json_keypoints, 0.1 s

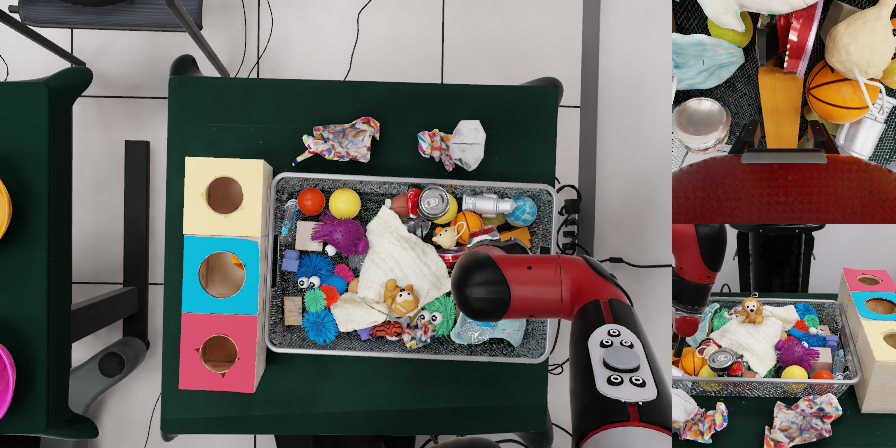R 605 -265 64, 10 -35 -93, 96 29 0, 45. Camera 675 33 1031, -1 -1 -100, -3 -100 1
{"arm": {"points": [593.1, -222.6, 175.3, 574.2, -274.6, 63.9, 636.5, -255.7, 63.6]}}

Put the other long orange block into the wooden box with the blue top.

{"arm": {"points": [592.6, -228.6, 165.7, 573.1, -281.1, 54.4, 636.7, -262.1, 54.2]}}
